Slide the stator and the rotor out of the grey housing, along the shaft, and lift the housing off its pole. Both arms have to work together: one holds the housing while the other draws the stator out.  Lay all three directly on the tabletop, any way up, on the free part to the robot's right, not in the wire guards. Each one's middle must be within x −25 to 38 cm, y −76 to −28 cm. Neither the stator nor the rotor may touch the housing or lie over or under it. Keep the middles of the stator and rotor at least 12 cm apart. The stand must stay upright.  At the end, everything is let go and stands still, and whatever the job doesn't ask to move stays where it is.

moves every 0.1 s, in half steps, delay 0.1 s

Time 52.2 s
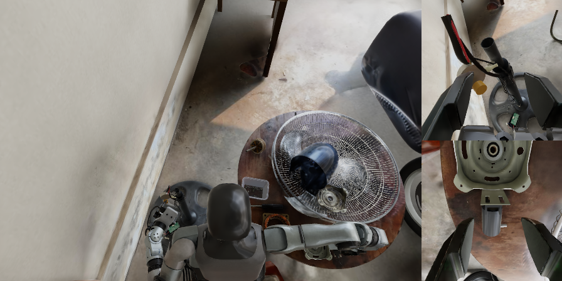C563 R620766275492599507504493600051e593691274 L455775315529549582579536450055e457731237

R527484474492502488500
R531484472491502486500
R531484472491502486500
R533484471491504486500
R536482472491504486500
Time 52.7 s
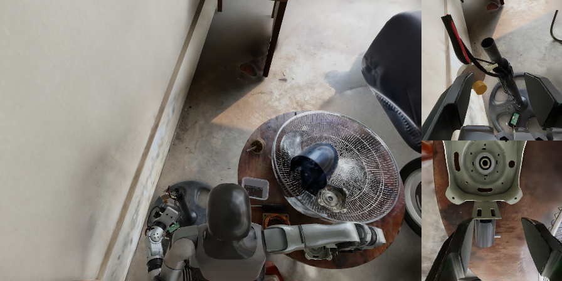C563 R618767277489599509503492600051e593692274 L455775315529549582579536450055e457731237

R534482473491504486500
R536482474491502485500
R536482472491502485500
R536482472492504484500
R536482472492504484500
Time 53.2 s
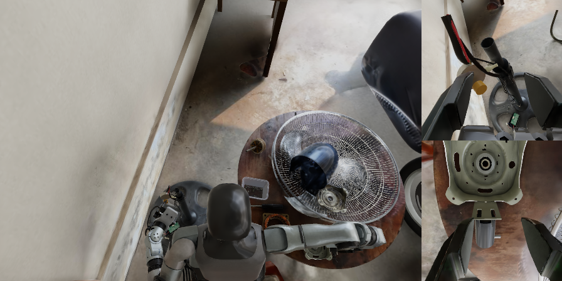C563 R618767277489599508503492600051e593692274 L455775315529549582579536450055e457731237

R536482472492504484500
R536480474491504486500
R536480474491504486500
R538480473491504485500
R536482474492504484500
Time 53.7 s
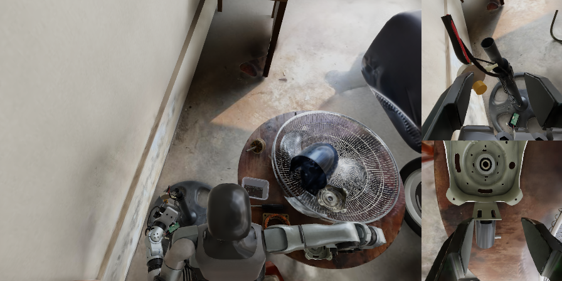C563 R618767277488599508503492600051e593692274 L455775315529549582579536450055e457731237

R536482474492504484500
R535482475493504486500
R536480474493504486500
R536480474493504486500
R536482474492502484500
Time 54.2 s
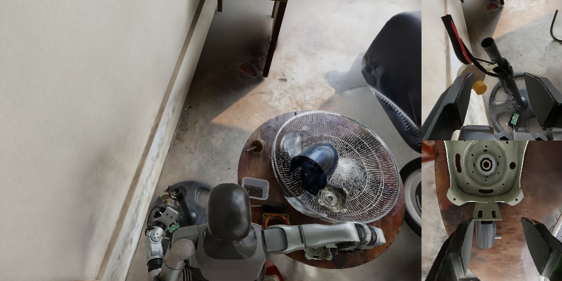C563 R618767277488599508503492600051e593692274 L455775315529549582579536450055e457731237

R536482474492502484500
R536484472491504485500
R536482472491504485500
R536482472493504486500
R536482474493504486500
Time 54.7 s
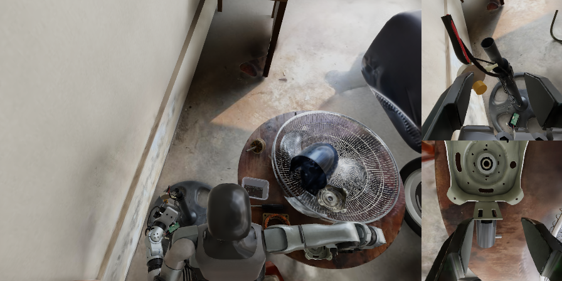C563 R618767276489599508503493600051e593692274 L455775315529549582579536450055e457731237

R536482474493504486500
R536482472491502485500
R536482472491502485500
R536482472491504485500
R536482472491504485500
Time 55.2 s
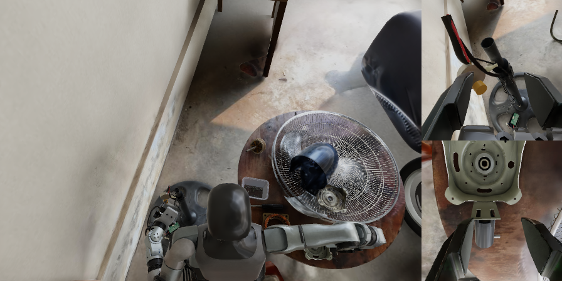C563 R618767277489599509503492600051e593692274 L455775315529549582579536450055e457731237

R536482472492504484500
R536482472493504486500
R536480472493504486500
R536482474491504486500
R537480471491502485500
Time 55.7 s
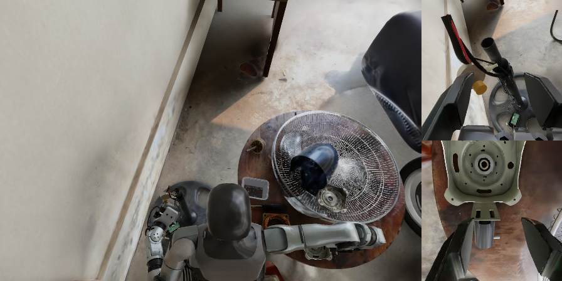C563 R618767277488599509503491600051e593692274 L455775315529549582579536450055e457731237

R537480471491502485500
R536482472492504484500
R536482472492504484500
R536482472492504484500
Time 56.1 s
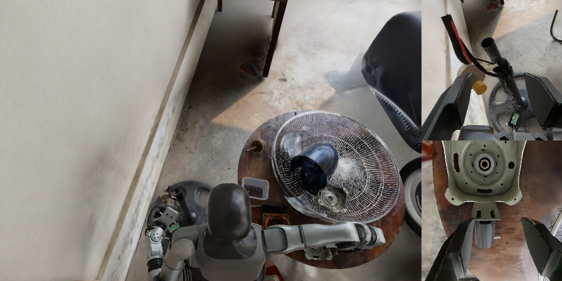C563 R618767277489599509503492600051e593692274 L455775315529549582579536450055e457731237

done
